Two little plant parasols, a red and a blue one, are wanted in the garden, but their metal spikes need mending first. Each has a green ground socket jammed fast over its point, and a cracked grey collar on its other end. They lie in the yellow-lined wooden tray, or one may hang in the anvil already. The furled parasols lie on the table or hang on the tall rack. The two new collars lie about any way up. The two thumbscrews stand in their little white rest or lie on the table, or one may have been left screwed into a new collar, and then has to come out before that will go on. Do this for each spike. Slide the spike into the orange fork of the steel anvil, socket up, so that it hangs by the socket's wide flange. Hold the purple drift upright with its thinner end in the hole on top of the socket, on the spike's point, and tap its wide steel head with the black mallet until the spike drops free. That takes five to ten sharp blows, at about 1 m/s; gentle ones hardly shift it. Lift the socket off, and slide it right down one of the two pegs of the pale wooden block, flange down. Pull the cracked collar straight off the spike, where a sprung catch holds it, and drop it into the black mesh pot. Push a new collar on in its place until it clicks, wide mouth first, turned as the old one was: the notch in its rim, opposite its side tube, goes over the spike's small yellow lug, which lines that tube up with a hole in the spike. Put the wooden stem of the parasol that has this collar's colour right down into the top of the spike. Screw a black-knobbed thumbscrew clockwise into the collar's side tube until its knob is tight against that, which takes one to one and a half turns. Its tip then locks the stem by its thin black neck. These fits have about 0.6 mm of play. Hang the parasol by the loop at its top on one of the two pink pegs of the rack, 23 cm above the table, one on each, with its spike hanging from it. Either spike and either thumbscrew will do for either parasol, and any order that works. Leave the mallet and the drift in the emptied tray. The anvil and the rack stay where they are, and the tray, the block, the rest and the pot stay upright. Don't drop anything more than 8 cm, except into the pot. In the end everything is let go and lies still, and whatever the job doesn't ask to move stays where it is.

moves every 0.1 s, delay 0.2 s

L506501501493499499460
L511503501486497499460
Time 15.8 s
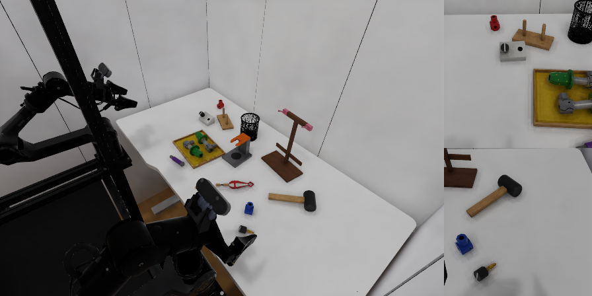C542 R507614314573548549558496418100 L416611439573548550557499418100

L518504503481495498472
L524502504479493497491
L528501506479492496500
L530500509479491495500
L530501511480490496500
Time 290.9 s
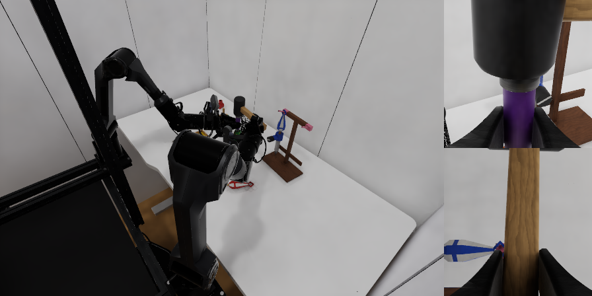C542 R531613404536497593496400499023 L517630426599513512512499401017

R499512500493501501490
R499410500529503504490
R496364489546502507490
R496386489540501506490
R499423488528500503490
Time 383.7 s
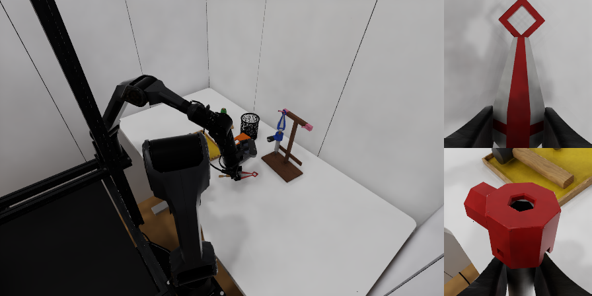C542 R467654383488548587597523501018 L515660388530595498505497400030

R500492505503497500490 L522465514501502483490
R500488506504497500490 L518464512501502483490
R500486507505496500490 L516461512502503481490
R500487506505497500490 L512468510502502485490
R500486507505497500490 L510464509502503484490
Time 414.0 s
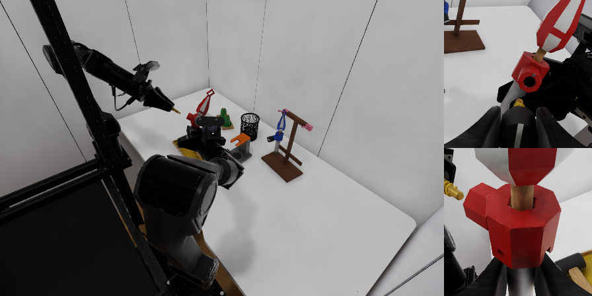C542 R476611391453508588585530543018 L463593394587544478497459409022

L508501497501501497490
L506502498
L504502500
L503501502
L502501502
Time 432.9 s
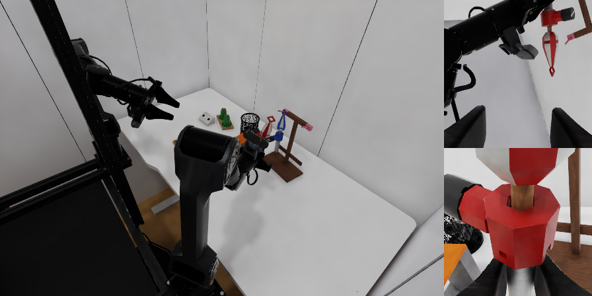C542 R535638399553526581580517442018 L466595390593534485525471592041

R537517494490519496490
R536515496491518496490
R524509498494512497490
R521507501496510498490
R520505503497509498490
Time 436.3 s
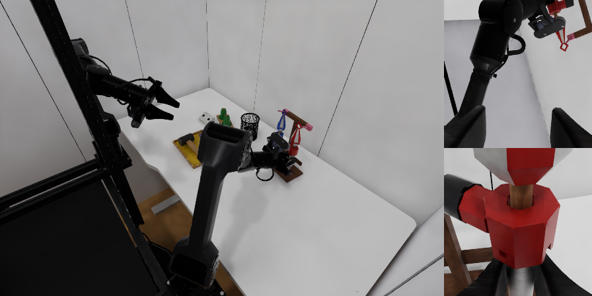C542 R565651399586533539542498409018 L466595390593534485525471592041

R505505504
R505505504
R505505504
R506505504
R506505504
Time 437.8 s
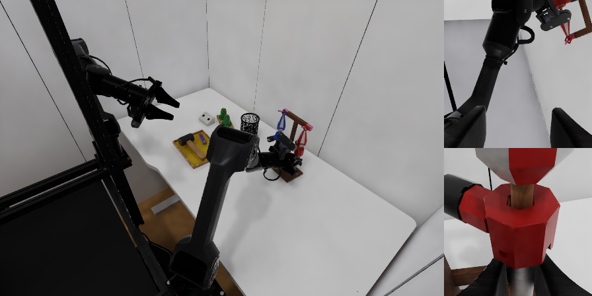C542 R572656403586534539542498409018 L466595390593534485525471592041

R500505500
R500504499
R500504499
R500503499
R500503499
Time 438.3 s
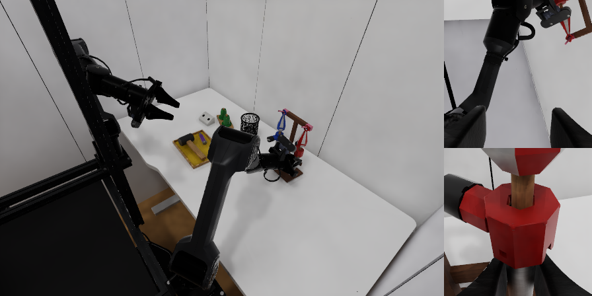C542 R572657404586534540542499409018 L466595390593534485525471592041

R499503499
R499502499
R499502499
R499502499
R499502499
R499502499
R499502499
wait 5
R500501500500500500522
R500501500500500500522
R500501500500500500516
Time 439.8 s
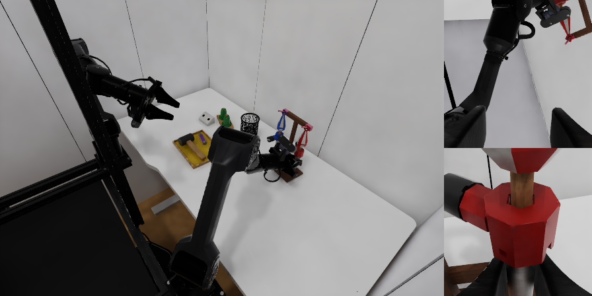C542 R572658404586533539542499409018 L466595390593534485525471592041

hold
hold
hold
hold
R497496500
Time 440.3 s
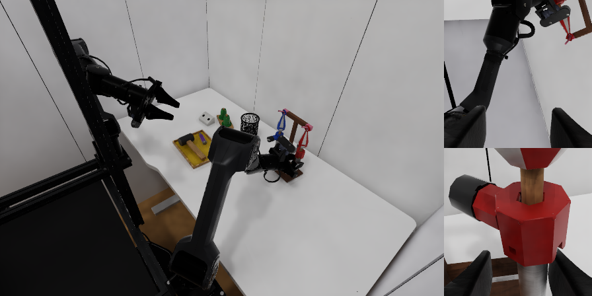C542 R572658404586533539542499409038 L466595390593534485525471592041

R493493500501500499500
R484490494
R477487491
R475486490
R479487491
R483489492
R487491494
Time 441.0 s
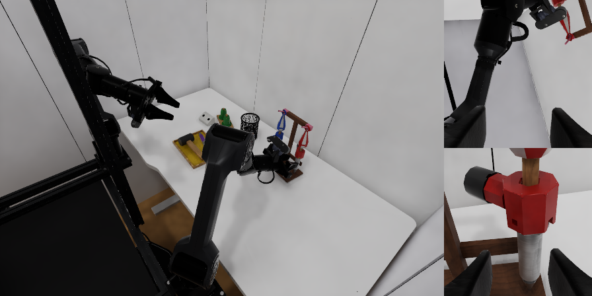C542 R565656401586533540543498410038 L466595390593534485525471592041

R489492495
R491492496
R491492496
R491493496
R491494495
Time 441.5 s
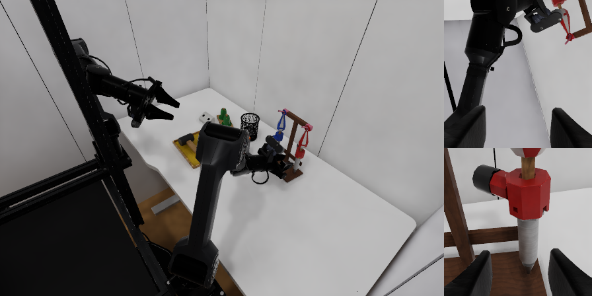C542 R560654399586532540542498409038 L466595390593534485525471592041

R493494496
R496494498
R498495499
R499496499
R499496499
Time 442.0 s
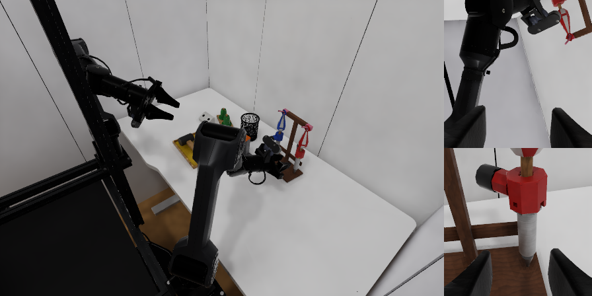C542 R558653397586532539542498409038 L466595390593534485525471592041

R499496500
R499497500
R499498500
hold
hold
hold
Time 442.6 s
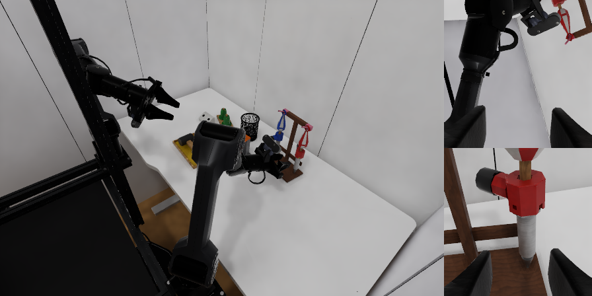C542 R558652397586532539542499409038 L466595390593534485525471592041

hold
hold
hold
hold
hold
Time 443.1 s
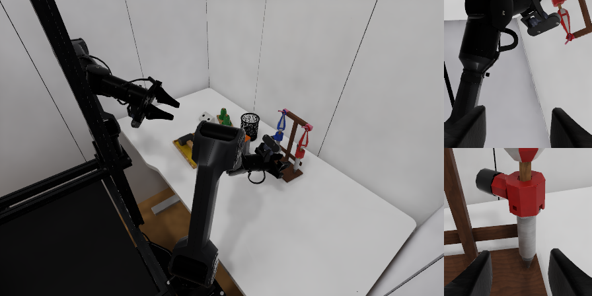C542 R558652397586532539542499409038 L466595390593534485525471592041

hold
hold
hold
hold
hold
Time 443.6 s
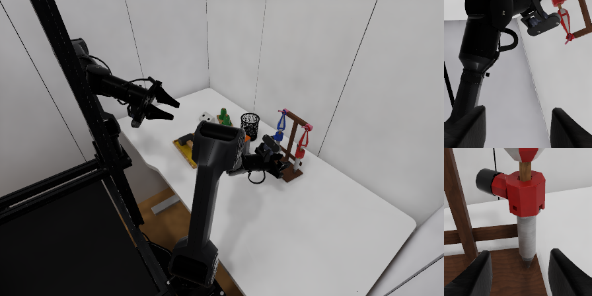C542 R558652397586532539542499409038 L466595390593534485525471592041

hold
hold
hold
hold
hold
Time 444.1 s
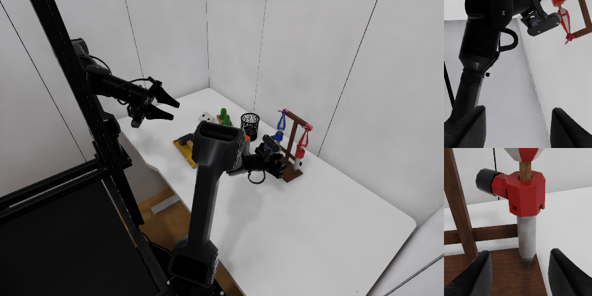C542 R558652397586532539542499409038 L466595390593534485525471592041

done
